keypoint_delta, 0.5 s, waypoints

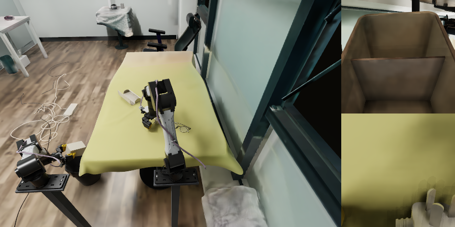R -101 802 811, 2 100 -2, 65 0 76, 93. L -750 1118 836, 71 21 67, -68 -2 73, 86. Camera 815, 0 66 75, 100 0 0

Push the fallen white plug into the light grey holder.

R500497501494499498501501504 L497498495519486484485485522
